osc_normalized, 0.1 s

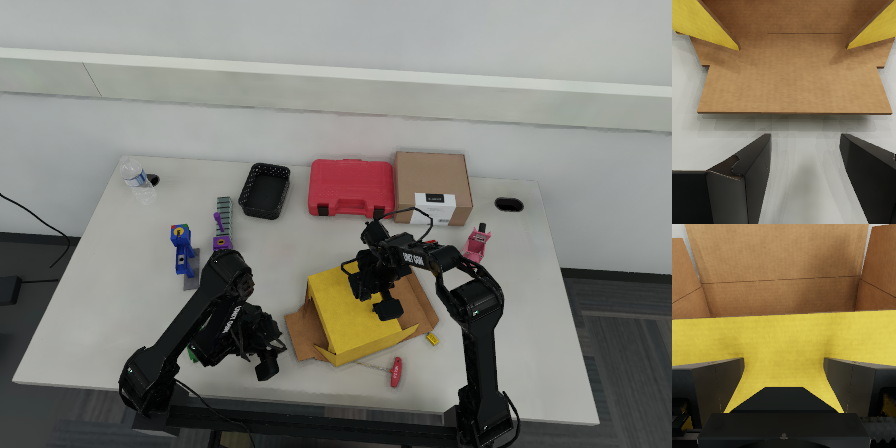R 301 -113 138, -7 20 -98, -92 -39 -1, 71. L 189 118 33, 30 -62 -73, -90 -44 1, 40. Camera -138 -41 1136, 55 3 -84, 9 -100 2

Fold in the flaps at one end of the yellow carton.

[0.000, 0.000, 0.000, 0.000, 0.000, 0.000, -0.76, 0.000, 0.000, -0.013, 0.000, 0.000, 0.000, -0.01]
